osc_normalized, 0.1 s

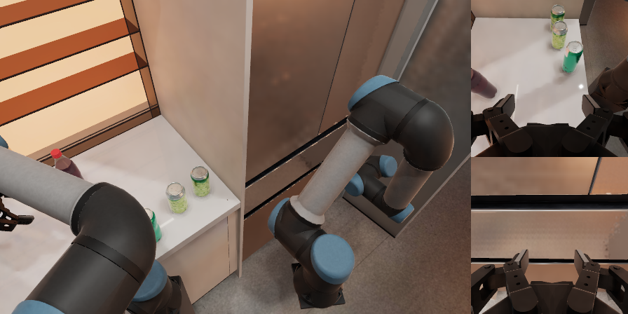R 501 -441 246, 65 41 -64, 52 -85 -1, 59. L 168 527 609, 33 -53 -79, -85 -53 0, 85. Camera -296 42 1312, 63 -7 -78, -11 -99 0

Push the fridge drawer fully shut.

[-0.025, -0.016, 0.013, 0.005, 0.003, 0.001, -1.00, 0.000, 0.000, 0.000, 0.000, 0.000, 0.000, -1.00]
